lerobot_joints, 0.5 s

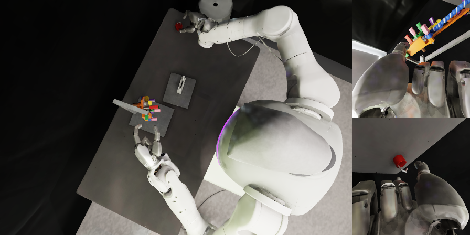R joints 88 -52 -36 67 -32 -40 -30, 578 -464 70, 54 9 -83, -13 99 2, 65, tips -61 -48 203, -59 -124 203, -29 -70 100, -9 -76 95, 8 -85 85. L joints 10 -53 69 115 -70 -11 -5, 466 129 289, 32 -93 -20, 94 33 -3, 49, tips -51 68 197, -49 126 197, -23 78 97, -4 79 90, 17 85 83. Camera 347 107 1089, 4 -9 -100, -90 -44 0
{"right_j1.pos": 87.9, "right_j2.pos": -51.7, "right_j3.pos": -36.1, "right_j4.pos": 67.0, "right_j5.pos": -32.3, "right_j6.pos": -40.5, "right_j7.pos": -29.6, "right_grip.pos": 69, "right_thumb_x.pos": -61.4, "right_thumb_y.pos": -48.3, "right_thumb_z.pos": 202.6, "right_index_x.pos": -59.4, "right_index_y.pos": -124.2, "right_index_z.pos": 202.8, "right_middle_x.pos": -29.2, "right_middle_y.pos": -70.3, "right_middle_z.pos": 100.1, "right_ring_x.pos": -9.1, "right_ring_y.pos": -75.6, "right_ring_z.pos": 95.2, "right_little_x.pos": 8.5, "right_little_y.pos": -85.0, "right_little_z.pos": 84.8, "left_j1.pos": 10.5, "left_j2.pos": -53.0, "left_j3.pos": 69.2, "left_j4.pos": 115.1, "left_j5.pos": -70.3, "left_j6.pos": -10.9, "left_j7.pos": -4.5, "left_grip.pos": 49, "left_thumb_x.pos": -51.1, "left_thumb_y.pos": 67.9, "left_thumb_z.pos": 196.8, "left_index_x.pos": -48.7, "left_index_y.pos": 126.1, "left_index_z.pos": 196.7, "left_middle_x.pos": -23.4, "left_middle_y.pos": 77.7, "left_middle_z.pos": 97.2, "left_ring_x.pos": -3.7, "left_ring_y.pos": 78.7, "left_ring_z.pos": 90.5, "left_little_x.pos": 16.5, "left_little_y.pos": 85.2, "left_little_z.pos": 83.2}

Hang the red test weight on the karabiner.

{"right_j1.pos": 88.3, "right_j2.pos": -49.6, "right_j3.pos": -38.8, "right_j4.pos": 64.6, "right_j5.pos": -29.6, "right_j6.pos": -40.7, "right_j7.pos": -29.3, "right_grip.pos": 72, "right_thumb_x.pos": -61.4, "right_thumb_y.pos": -48.5, "right_thumb_z.pos": 202.6, "right_index_x.pos": -59.2, "right_index_y.pos": -123.8, "right_index_z.pos": 202.8, "right_middle_x.pos": -29.2, "right_middle_y.pos": -70.3, "right_middle_z.pos": 100.1, "right_ring_x.pos": -9.1, "right_ring_y.pos": -75.6, "right_ring_z.pos": 95.2, "right_little_x.pos": 8.4, "right_little_y.pos": -85.1, "right_little_z.pos": 84.8, "left_j1.pos": 10.5, "left_j2.pos": -53.0, "left_j3.pos": 69.2, "left_j4.pos": 115.1, "left_j5.pos": -70.3, "left_j6.pos": -10.9, "left_j7.pos": -4.5, "left_grip.pos": 52, "left_thumb_x.pos": -51.1, "left_thumb_y.pos": 68.2, "left_thumb_z.pos": 196.8, "left_index_x.pos": -48.5, "left_index_y.pos": 125.7, "left_index_z.pos": 196.6, "left_middle_x.pos": -23.5, "left_middle_y.pos": 77.7, "left_middle_z.pos": 97.1, "left_ring_x.pos": -3.7, "left_ring_y.pos": 78.7, "left_ring_z.pos": 90.5, "left_little_x.pos": 16.5, "left_little_y.pos": 85.3, "left_little_z.pos": 83.2}
